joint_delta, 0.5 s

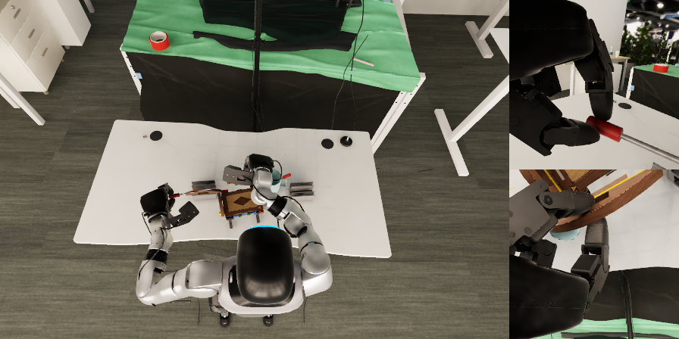R joints -61 -4 44 18 -46 63 37, 368 35 197, -5 26 -96, 98 18 0, 10, tips 5 75 128, 3 93 124, -44 44 62. L joints 9 56 -2 -9 16 21 20, 307 306 165, 52 -3 -85, -84 -19 -51, 11, tips 18 -72 127, 17 -86 129, -33 -36 59. Camera -133 37 1129, 50 -3 -87, -1 -100 2

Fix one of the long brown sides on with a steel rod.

R507563495581512471433490i500500500 L479462456589526440554489t500500500
